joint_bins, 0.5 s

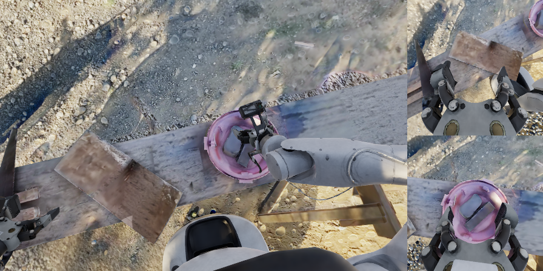R joints 24 -30 -45 -126 27 48 -3, 436 -210 170, 68 12 -73, 14 -99 -3, 99. L joints 113 -51 -145 -125 9 -31 -80, 319 422 297, 63 -33 -70, -44 -90 3, 98. Camera 228 -2 904, 28 -7 -96, -24 -97 0

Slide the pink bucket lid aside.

129 96 132 138 166 128 137 172 166 135 129 115 128 129 139 170
